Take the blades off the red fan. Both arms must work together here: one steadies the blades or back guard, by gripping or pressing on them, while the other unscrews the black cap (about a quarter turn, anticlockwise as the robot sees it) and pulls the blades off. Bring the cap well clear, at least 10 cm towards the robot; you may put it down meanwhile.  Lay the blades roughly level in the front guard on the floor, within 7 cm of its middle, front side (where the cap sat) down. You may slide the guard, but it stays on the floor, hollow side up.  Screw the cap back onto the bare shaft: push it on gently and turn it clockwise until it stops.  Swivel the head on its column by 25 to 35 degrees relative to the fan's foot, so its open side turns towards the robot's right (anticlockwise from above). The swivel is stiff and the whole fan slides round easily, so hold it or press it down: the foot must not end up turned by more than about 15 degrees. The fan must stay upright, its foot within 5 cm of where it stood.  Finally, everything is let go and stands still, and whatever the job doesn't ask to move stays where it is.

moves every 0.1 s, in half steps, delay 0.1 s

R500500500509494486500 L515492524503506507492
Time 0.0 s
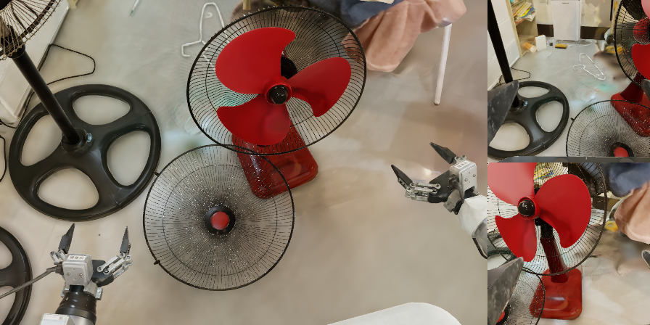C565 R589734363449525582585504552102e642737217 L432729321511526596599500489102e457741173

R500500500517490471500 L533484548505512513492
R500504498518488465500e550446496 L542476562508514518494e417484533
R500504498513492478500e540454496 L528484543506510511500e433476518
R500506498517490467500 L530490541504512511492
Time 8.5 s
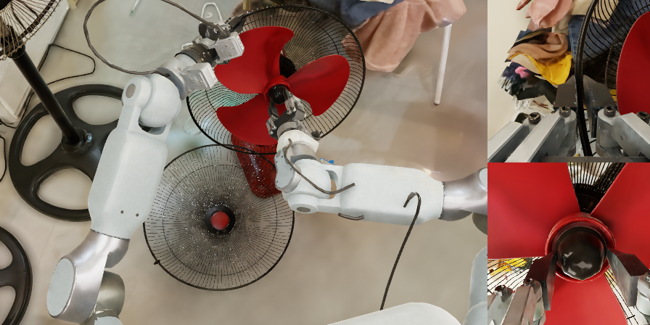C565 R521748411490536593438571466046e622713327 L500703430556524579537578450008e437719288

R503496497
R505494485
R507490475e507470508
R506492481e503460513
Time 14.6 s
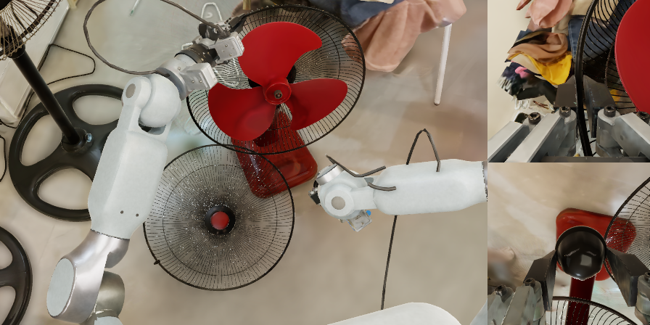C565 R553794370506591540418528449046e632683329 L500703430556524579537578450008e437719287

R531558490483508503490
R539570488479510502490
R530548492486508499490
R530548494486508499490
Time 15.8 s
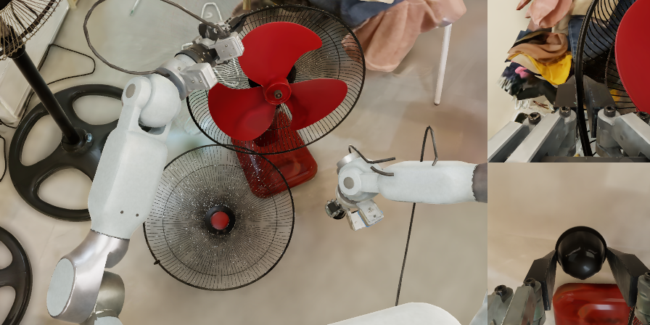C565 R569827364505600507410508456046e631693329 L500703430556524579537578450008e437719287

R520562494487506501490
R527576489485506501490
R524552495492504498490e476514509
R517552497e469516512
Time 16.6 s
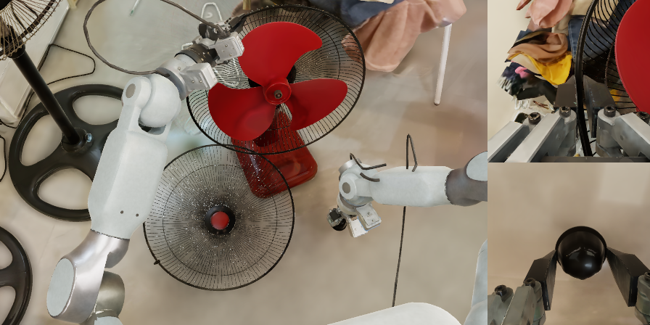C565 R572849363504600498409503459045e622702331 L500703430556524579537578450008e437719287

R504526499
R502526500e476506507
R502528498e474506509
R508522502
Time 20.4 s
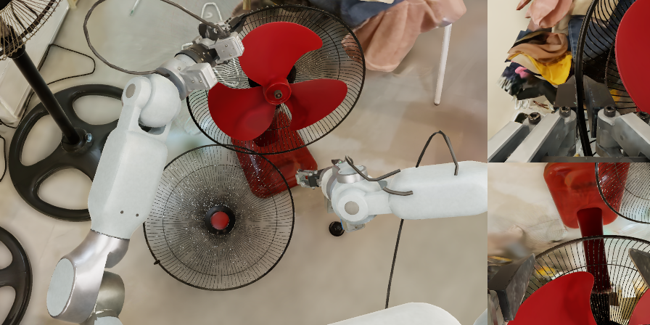C565 R544773380490578562403507476085e635677327 L500703430556524579537578450008e437719287

R441396518530506511500
R440394524532504511500
R443394527532504511500
R445406539534506511500
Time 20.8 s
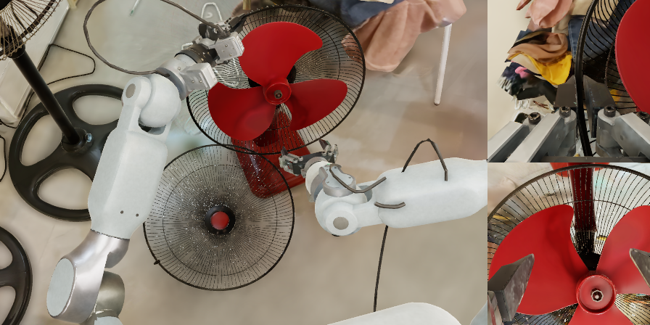C565 R535754385489564576402505481086e629676331 L500703430556524579537578450008e437719287

R444416551536506512500
R466460552525506507500
R486498544513504505500
R501516535508504502500
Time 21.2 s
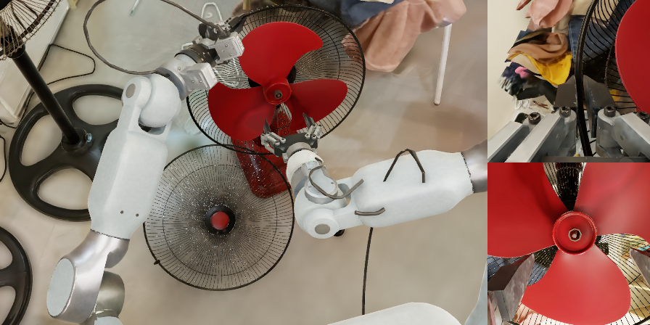C565 R526741395488545589401501486086e620675335 L500703430556524579537578450008e437719287

R498512526506502501500
R497508522
R498506518504502501500
R499506516
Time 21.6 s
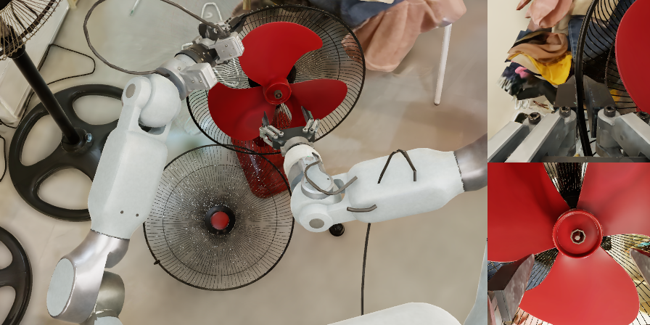C565 R525742399488541590401501486086e618677336 L500703430556524579537578450008e437719287

R497508512504502501500
R499506514
R499508514503500503500
R500504510
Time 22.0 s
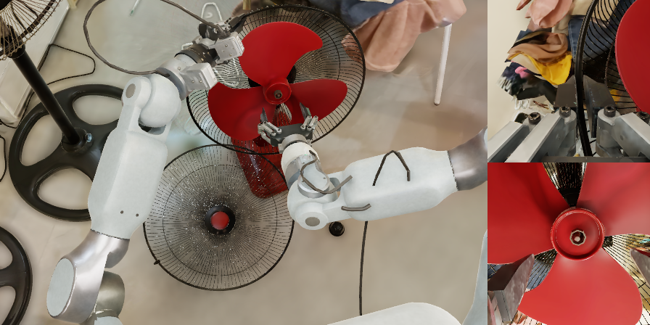C565 R524743402488539591401500487086e617678336 L500703430556524579537578450008e437719287

R503506503
hold
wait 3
R499504512497506512500
R497508522495510523500
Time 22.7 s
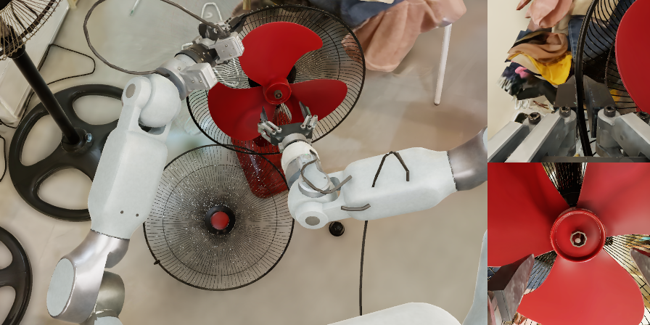C565 R524743403488538592401499487086e617680336 L500703430556524579537578450008e437719287

R498510528496512530500
R500510531496512530500e517556489
R499514533495512525496e517562489
R499516535495510523500
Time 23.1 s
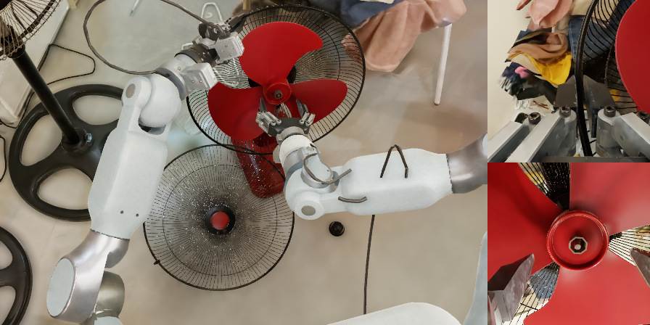C565 R524745408487539591402479495086e618686335 L500703430556524579537578450008e437719287

R497514534497506514500
R499512533
R498506518500500500460e501530494
R497502505500500500460e506526493
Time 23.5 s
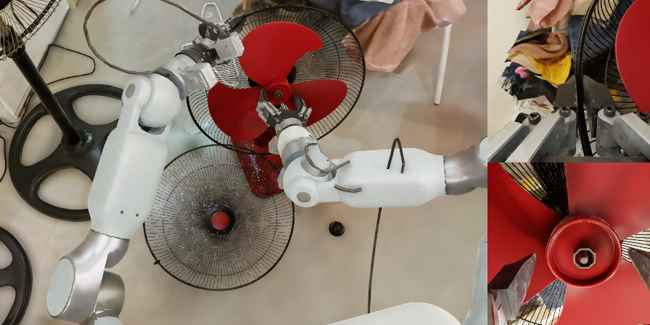C565 R523747415487539591404472498073e619692334 L500703430556524579537578450008e437719287

R502504500498502502460
R500502500500500500460
R500502500500500500460
R500502500500500500460
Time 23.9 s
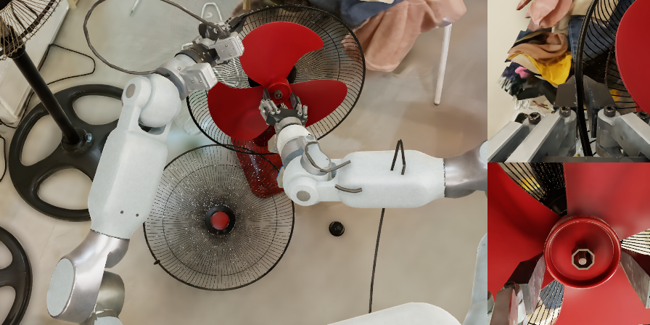C565 R524748415487539591404471499064e620695333 L500703430556524579537578450008e437719287

R502498492
R503496484
R503494478
R499492475e512522490 L493500503
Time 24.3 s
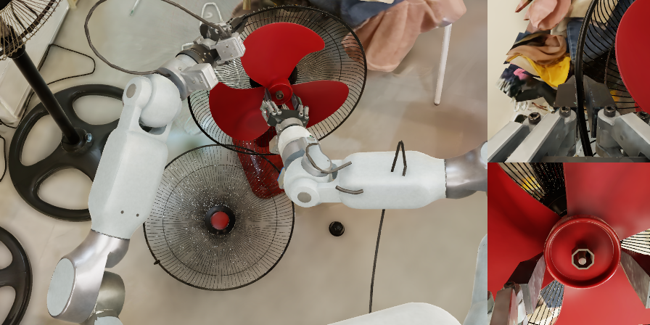C565 R525748414488539591404472499064e620695333 L501703429557524578536578449008e437719288

R497482456e517526487 L489500506
R496478444 L484500507
R497478448 L484500509
R498484471 L484500507
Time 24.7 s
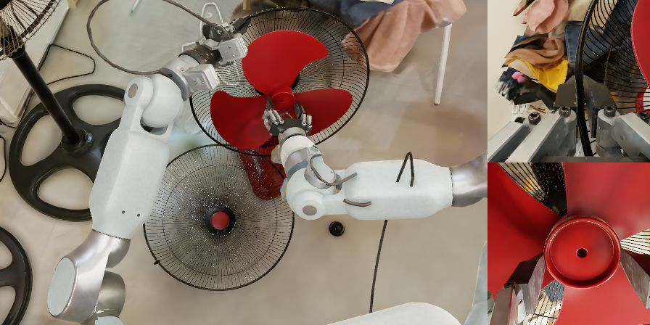C565 R526745405488540591404472499064e623698331 L502703429558524578536578449008e437719288

R499486477e510518490 L487500505
R503484478e511522488 L487500503
R502490474 L489500504
R501488478 L491500502
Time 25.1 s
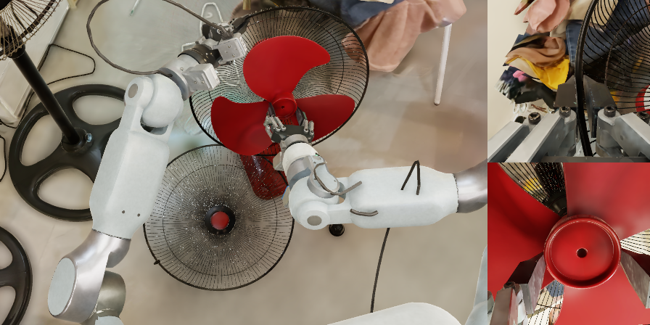C565 R526743401488539591404472499064e625700330 L502703429557524578536578449008e437719288

R499486484 L491500502
R499488485e506514493 L494500501
R499488485e506518491
R499492484
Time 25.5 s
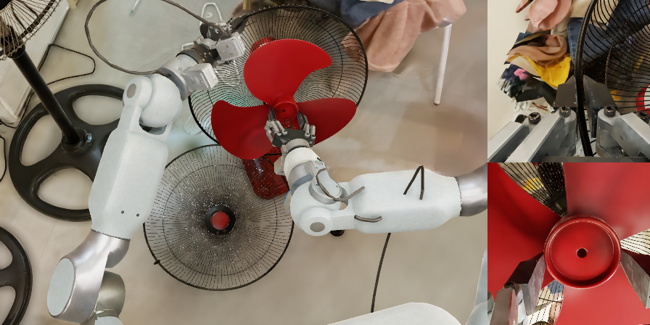C565 R527742398487539591404472499064e626701329 L501703430557524579536578450008e437719288

R501492488
R499492494
R500494498
R498494498
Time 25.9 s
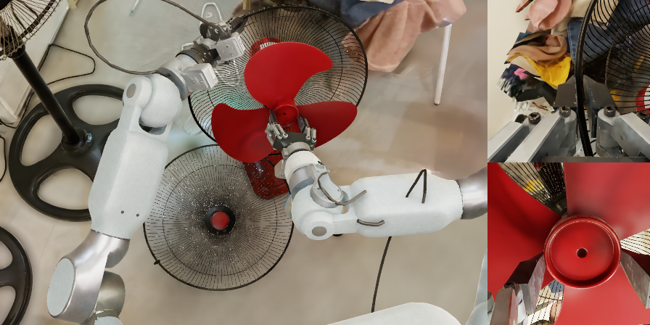C565 R527742396487539591404472499064e626703329 L501703430557524579536578450008e437719288

R498494498
R498496500
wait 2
R502488472502496500490 L500500500500500500524
R506480444503492503490 L500500500500500500524
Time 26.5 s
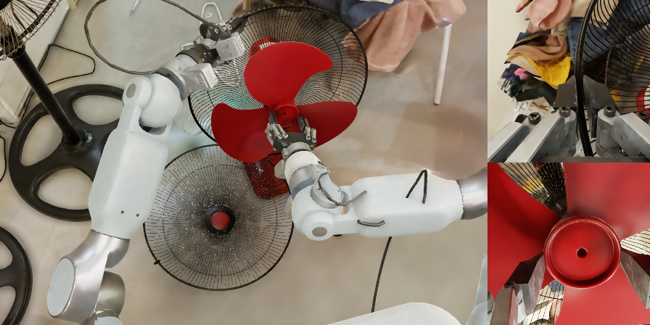C565 R527740395487538591404471498064e628703328 L500704430556525579536578449011e437719287

R504484433502490502490 L506494499500502500519
R501494449503486505490e542522468 L502476472502504498506
R498500463507480508490e554526456 L487466448
R502510470507480508490 L468468440
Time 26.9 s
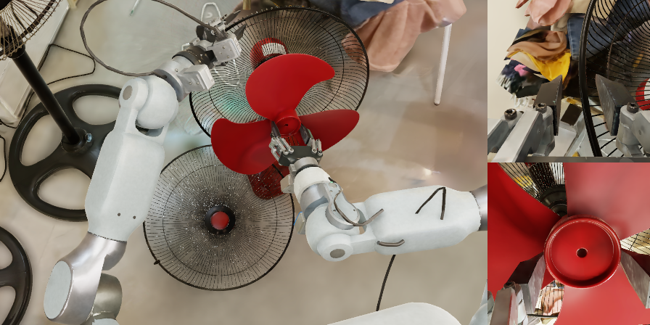C565 R527737385476534591406468487064e635703323 L496702426556525579537578450030e433719284

R500508471509478508490 L473484435503506505507
R498508473509478508490 L480496430509510508507
R501512476507480506490 L480506430509512508505
R501510478507480506490e547508453 L484516431510514508513
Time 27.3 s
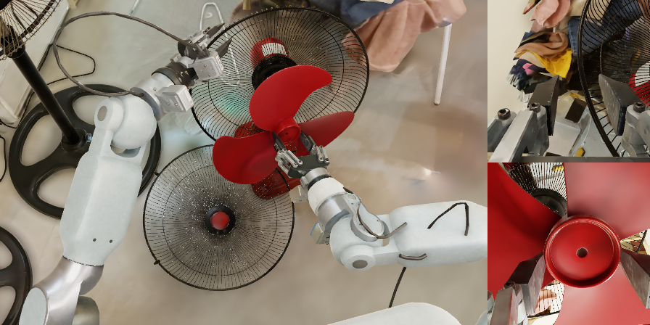C565 R526737380460526588411465470064e645704314 L489701414558524578531581451037e425720274

R501508478507480508490e546510448 L486524432512516511512
R503510478507480508490 L484532433512514511508
R502508480509480508490 L484530433512514511513
R506510483507480506490 L486528433512516511512
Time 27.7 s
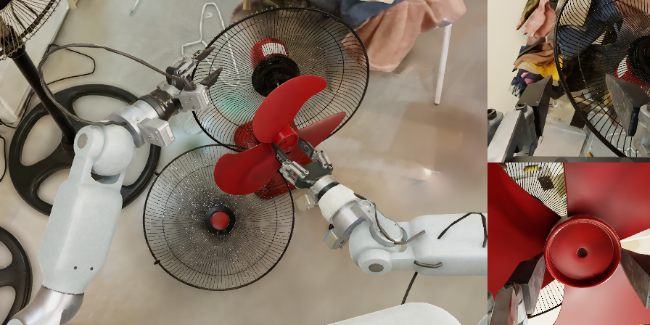C565 R525737375445517582420462454064e653704306 L485706401564522574520588456051e418721261

R504512482507482506490 L486528433512516511509
R504508482509482506490e524504462 L486530433514516511513
R502512480509480506490e524508462 L486532433514516511511e484506443
R507512485507482508490 L488534434512516511508e487504446
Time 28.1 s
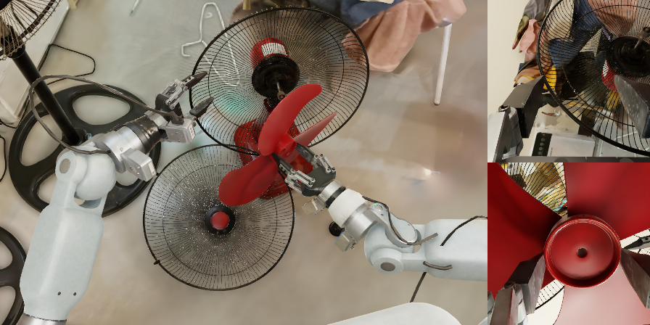C565 R524738370434511574428462441064e658702301 L482710390569521569509592463065e413721251

R505508487509480508490 L492532433512516511511
R503508484509480506490 L496534432514516513510
R507512485507482506490 L501532437514516513507
R506510483509480506490e509514477 L512534437514518513508
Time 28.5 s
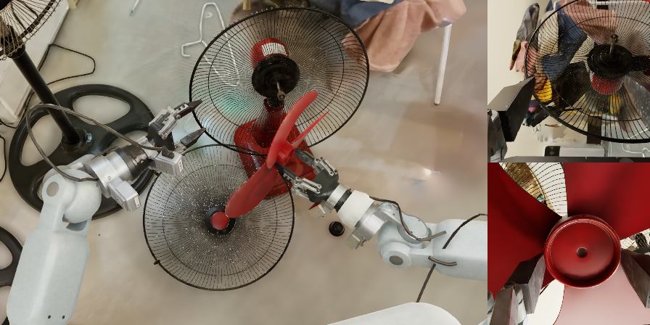C565 R524738366423502563441462429064e661702297 L480717377574521563497596471078e411721241

R503510484509480506490e507520477 L518534434514518511506
R506510489507484506490 L519532441512516511500
R504508489509482508490 L530532445512516511500
R503506484509480508490 L540530447514518511500
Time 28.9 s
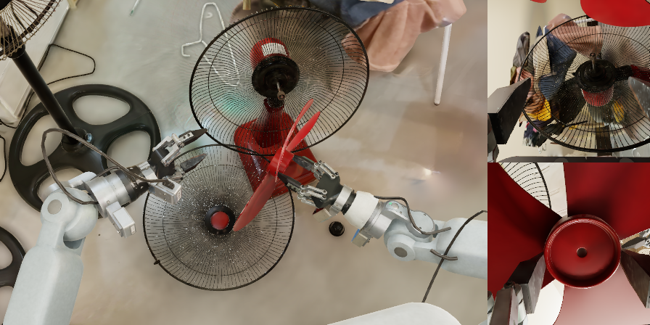C565 R524739361414494551454465418064e662704294 L482723366579523557485597482084e409720234

R503510486509482506490 L544530448512518511500
R503508486509482506490e494530489 L547530451512516511500
R501508486509480508490e492536488 L554530450512518513500
R504508491507484508490 L556528451510518508500e490482498
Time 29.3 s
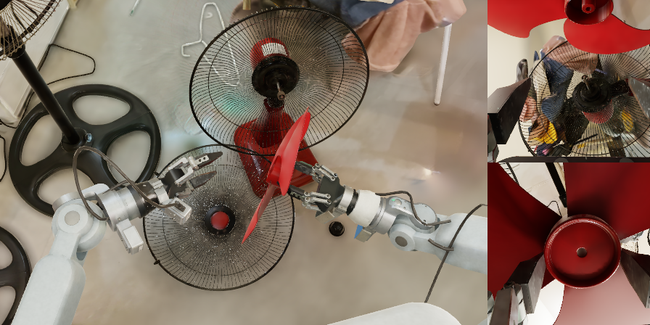C565 R523739356407486534472469409064e660708293 L492730355583525550474596495084e408718231

R504506499503490505490 L536518467507512506500
R503504497503492503490 L533512479503506503500
R499502494505490503490e494528489 L534508485503504503500
R499502494505492503490e493532484 L539510482e494486509
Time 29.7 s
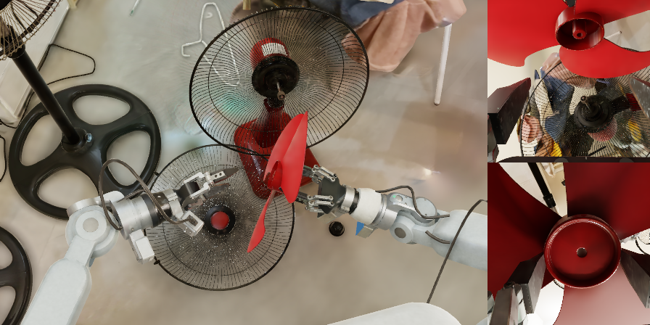C565 R523740354405482525480471406064e659711293 L498734351584526547470595500084e407716231

R502502498503496505490 L534508485502504500500e492478510
R502504498502494502490 L525506487
R500502498 L521502490
R502500500502496502490e495522487 L518502492502504500500
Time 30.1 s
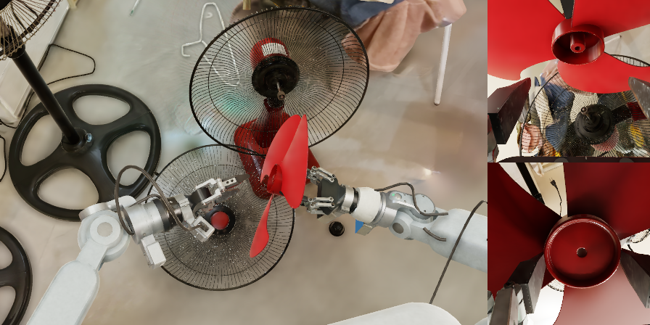C565 R523741353404480522484472405064e658715291 L502735349585526546470595501084e406714232

R500500498e493526484 L520504492e496486511
R502502502502498502490 L521504490e494482511
R502502498 L516504491
L512500492
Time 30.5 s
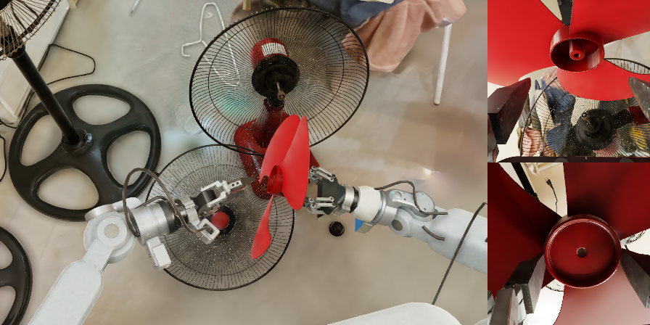C565 R523740352404479519487474404064e657718290 L505736348585526545470595502084e405712233

Re497512493 L509498496
Re497512493 L507498497
L505498497
L505498497
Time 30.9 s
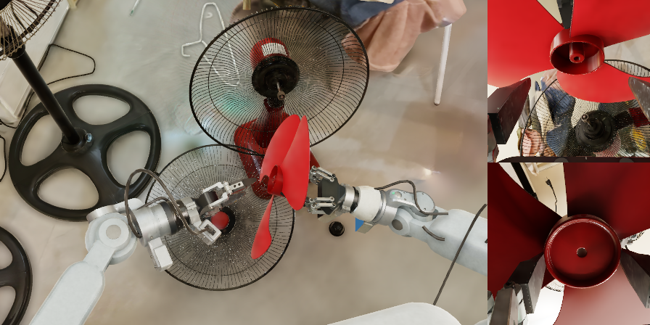C565 R523741352404479519487474404064e657719289 L505736348585526545470595502084e405712233

L505498497
L504498499
hold
hold
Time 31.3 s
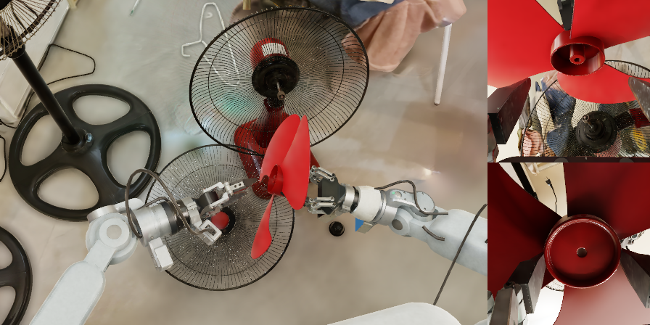C565 R524740352404478519487474404064e657719289 L506736348585526545470595503084e405712233

hold
hold
L517504506
L534508513
L538510514
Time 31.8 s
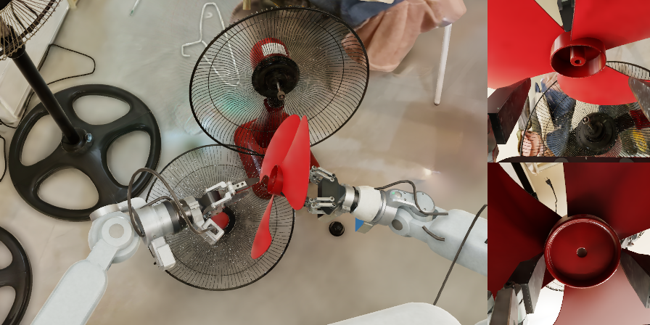C565 R524740352404479519487474404064e657719289 L509737349586526544470595503084e406714235

L530508515
L521508515e503496525
L510504508e496486520
L509504506
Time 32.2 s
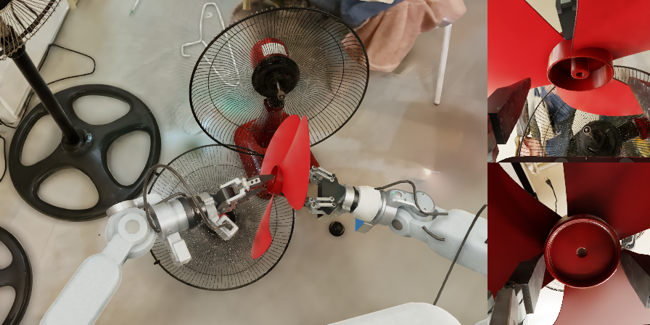C565 R524740352404479519487474404064e657719289 L514738351586526544470595503084e408716239

L509504508
L512504509
L510504508
L510504508e501492516
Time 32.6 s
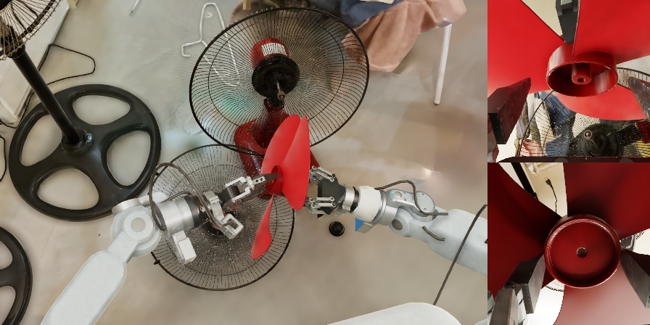C565 R524740352404479519487474404064e657719289 L516738352586526544470595503084e408715241

L509504508e498490518
L505502505502500502460
L499502504500500500460
L499500504500500500460
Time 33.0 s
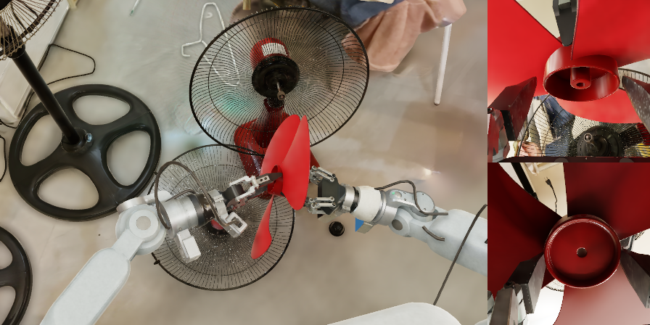C565 R524740352404479519487474404064e657719289 L518739352586527544469595503064e408715243

L500498502500500500460
L500498502500500500460
L500498502500500500460
hold
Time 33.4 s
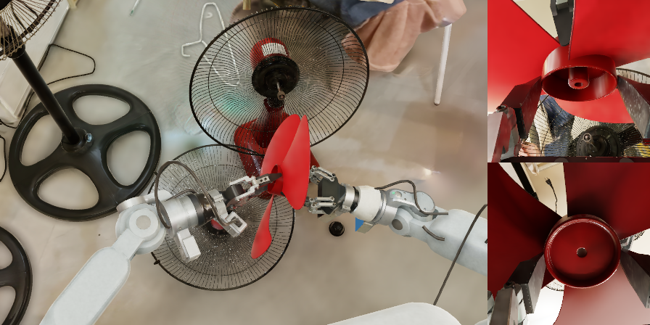C565 R524740352404479519487474404064e657719289 L518739353586527544469595503064e408715244

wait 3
R498502500500498500524
R500502500500498500524
R500500500500498500521
R501500504500500500507
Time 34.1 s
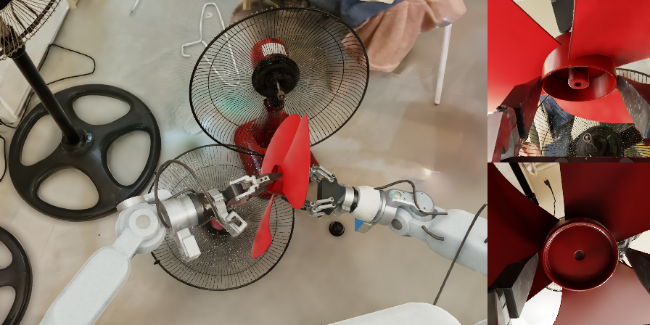C565 R523741352404478518488474404085e657719289 L518739353586527544469595503064e408715244

hold
hold
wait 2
R527510498
R555522493498502498500
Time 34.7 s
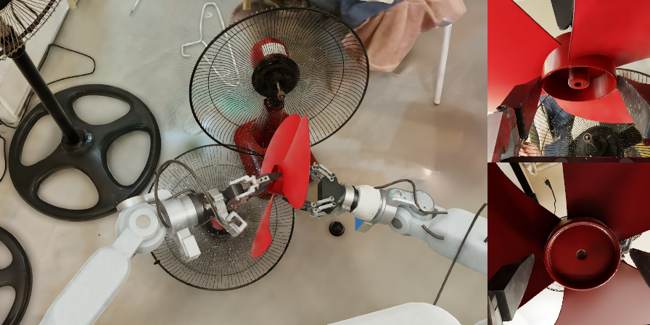C565 R524741352404478517489474404086e658719288 L518739353586527544469595503064e408715244

R573534495497504493500
R552550507493504486500e519490469 L489520496500498510490
R530564523488506479500e511500476 L477540491500494520490
R519556525488508481500 L478540489500494520490e486474487
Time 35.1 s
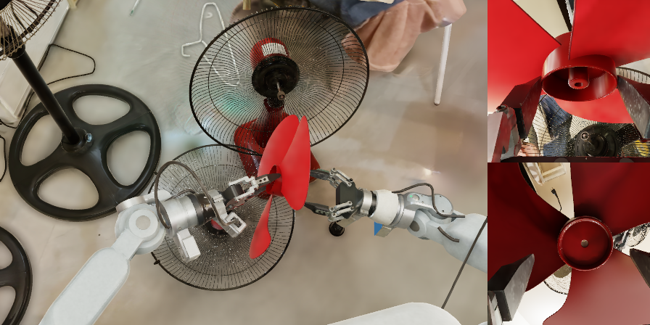C565 R534748352403486520485471405086e661716285 L517742353584531545464593502064e407714243

R513556523488508479500 L481540484499496522490e488474489
R511564527487508475500 L477548485500496527490
R506550522490506481500 L480538488500496520490
R505548524490506481500 L481538486498496520490
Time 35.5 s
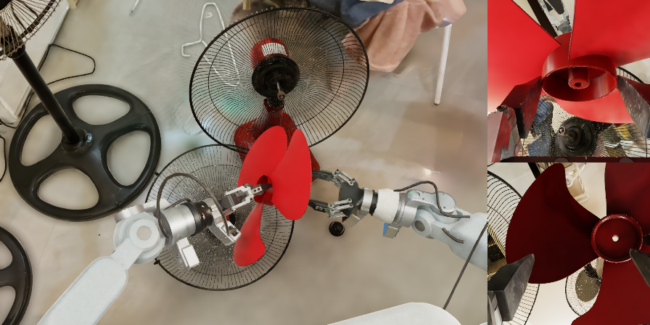C565 R536761358404504526474465410086e662714284 L512751350575545549448586500064e405710240

R507562526487508475500 L476546487499494524490
R505550524490506479500 L480538488500496520490
R506546522490506481500e496508501 L483538484500496520490
R506558528487508477500e493512503 L475548484499494524490
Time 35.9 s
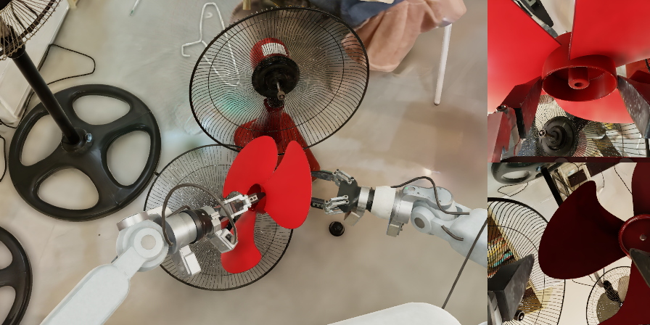C565 R537772363406519529465463414086e662714285 L508758349566555551437578498064e405708239

R505548524490506481500 L483540486498496520490
R505548524490506481500 L483540486498496520490
R506560530487508477500 L477546485499496524490
R505550524490506481500 L483540484500496520490
